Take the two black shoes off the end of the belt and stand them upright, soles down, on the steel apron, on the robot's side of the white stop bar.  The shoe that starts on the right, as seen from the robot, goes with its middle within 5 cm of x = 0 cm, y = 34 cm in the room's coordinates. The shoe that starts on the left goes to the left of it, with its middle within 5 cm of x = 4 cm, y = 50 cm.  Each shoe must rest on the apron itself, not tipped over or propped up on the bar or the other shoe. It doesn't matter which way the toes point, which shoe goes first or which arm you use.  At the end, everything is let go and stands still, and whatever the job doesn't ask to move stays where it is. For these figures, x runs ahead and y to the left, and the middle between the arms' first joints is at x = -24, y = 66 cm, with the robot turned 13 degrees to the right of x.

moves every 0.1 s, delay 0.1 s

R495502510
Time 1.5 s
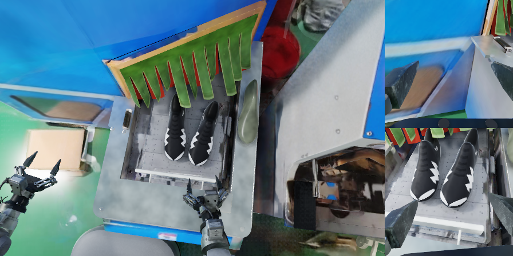C574 R514720271490558581599503510089e523678119 L380718288531526592595503468089e329697132

R489504520499502500500
R484505528499502500500e521506534
R480504532499502500500e525503540
R481506532
R479505533499501499500
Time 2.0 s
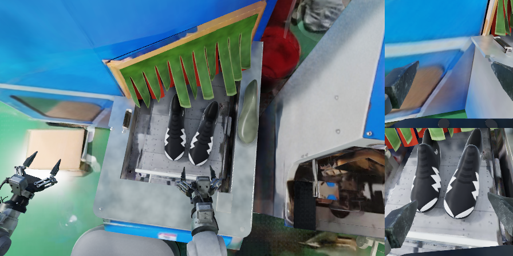C574 R509722280494560580600503505089e529680129 L380718288531526592595503468089e329697132

R481505534499502500500e508515545
R478503535499502501500e508512546
R488502523
R486502523500501499500
R485506528e501508538
